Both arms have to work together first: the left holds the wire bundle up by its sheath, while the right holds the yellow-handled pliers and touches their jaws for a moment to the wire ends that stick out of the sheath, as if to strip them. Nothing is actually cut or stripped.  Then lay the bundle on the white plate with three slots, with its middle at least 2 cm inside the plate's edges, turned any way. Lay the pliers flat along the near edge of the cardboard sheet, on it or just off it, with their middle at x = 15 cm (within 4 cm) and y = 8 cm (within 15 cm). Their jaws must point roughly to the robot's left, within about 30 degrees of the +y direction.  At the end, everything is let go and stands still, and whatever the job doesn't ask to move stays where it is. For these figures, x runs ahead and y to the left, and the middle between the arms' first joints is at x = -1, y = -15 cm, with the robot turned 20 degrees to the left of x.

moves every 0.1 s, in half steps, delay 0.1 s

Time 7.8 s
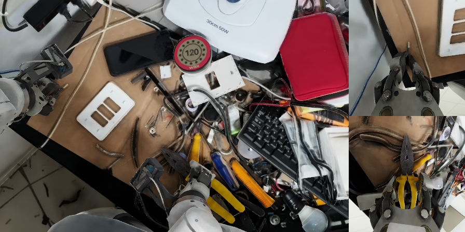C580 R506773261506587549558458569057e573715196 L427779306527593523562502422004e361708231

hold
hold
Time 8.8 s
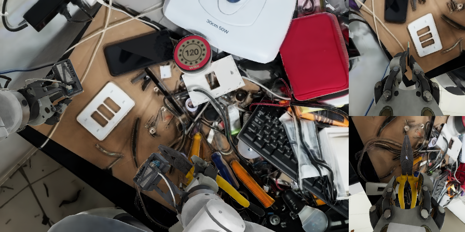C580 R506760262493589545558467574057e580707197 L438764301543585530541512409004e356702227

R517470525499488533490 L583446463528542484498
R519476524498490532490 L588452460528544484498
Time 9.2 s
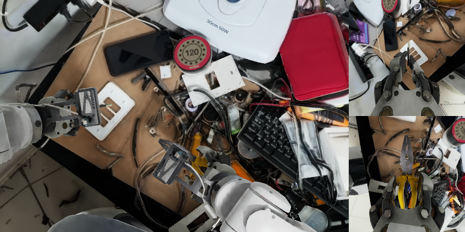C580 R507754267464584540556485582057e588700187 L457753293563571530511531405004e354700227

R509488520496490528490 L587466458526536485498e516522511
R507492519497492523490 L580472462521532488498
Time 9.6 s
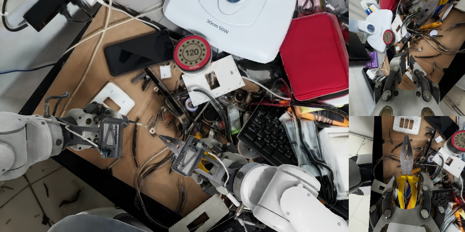C580 R508752270445577534550498586057e589698185 L473747286576561524491546412004e357704230

R496496509 L524494490504508495498
R496496505 L508496498
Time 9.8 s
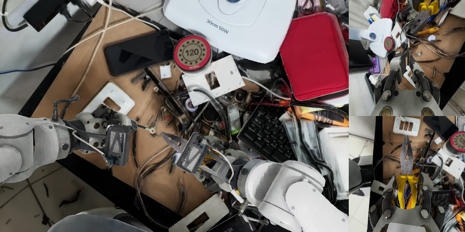C580 R508752270443575533550500587057e589698185 L477747284578558522489549413004e358705231

R495496503 L501496502
R497496502
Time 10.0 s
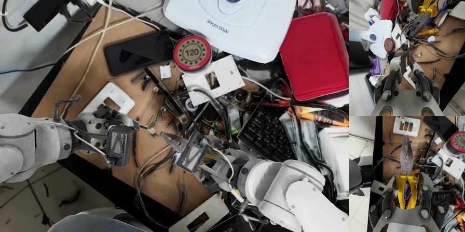C580 R508753271443575533550500587057e589698185 L477747284579558522488549414004e359706231

R497494502
R497494502
R497496502
hold
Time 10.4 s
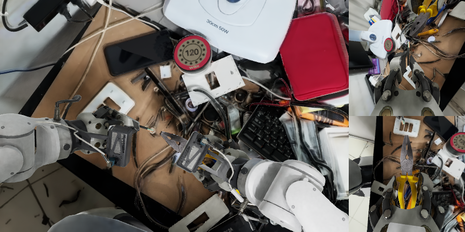C580 R508752271442575533550500587057e589698185 L477747284579558522488549414004e359706231

hold
hold
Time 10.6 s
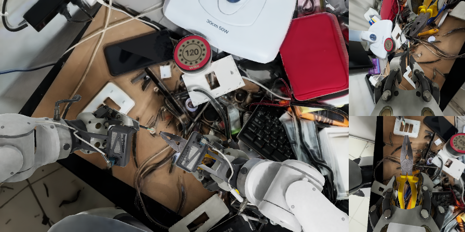C580 R508752271442575533550500587057e589698185 L477747284579558522488549414004e359706231

hold
R494498501
R490498503
R484496505
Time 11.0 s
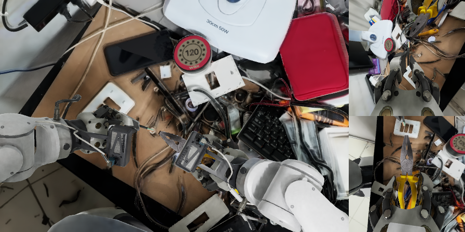C580 R507752271442574533550500587057e589699185 L477747284579558522488549414004e359706231

R480494505
R480498505
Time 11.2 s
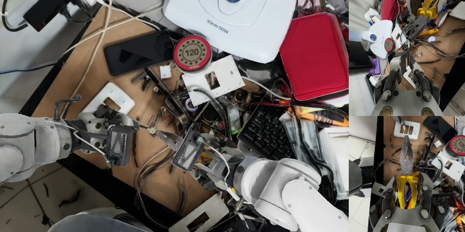C580 R506752271442574534550500587057e588699186 L477746284579558522488549414004e359706231

R480502505
R486504504
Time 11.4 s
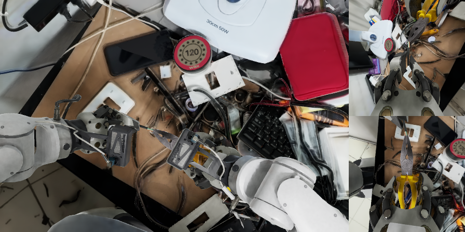C580 R504751272442574534550500587057e588700187 L477746284579558522488549414004e359706231

R490504503
R495504503
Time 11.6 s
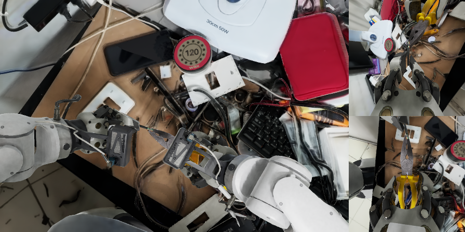C580 R502751272442574533550500587057e587700189 L477746284579558522488549414004e359706231

R495504503
R495502503
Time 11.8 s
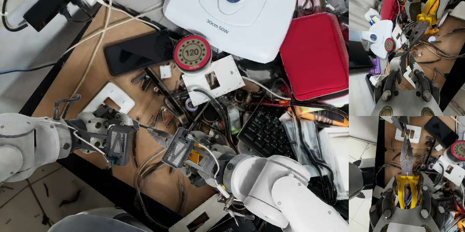C580 R502751273442574533550500587057e587701189 L477746284579558522488549414004e359706231

R497502502
hold
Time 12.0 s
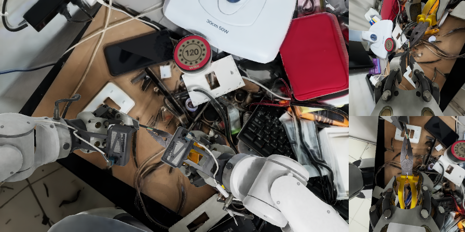C580 R502752273442575533550500587057e587701189 L477746284579558522488549414004e359706231

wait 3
R493500488 L484508512499498503498
R486500476 L468516528496498505498
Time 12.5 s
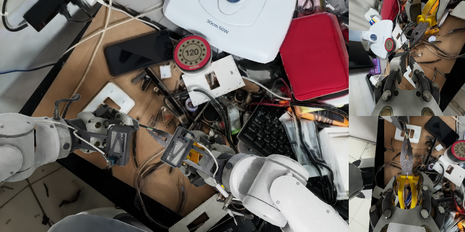C580 R501752273442575534550500587057e587701189 L477746284579558522488549414004e358705231

R459506454497500495490 L450536548486488515498
R441516444493502488490 L442548562479478527498
